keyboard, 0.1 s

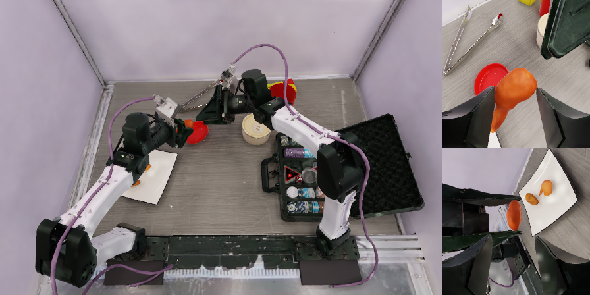R -73 713 520, -94 29 16, 33 87 36, 48. L -136 732 504, 61 27 74, 77 0 -64, 45. Camera 971, -2 87 50, 100 3 0

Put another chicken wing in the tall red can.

L> x45
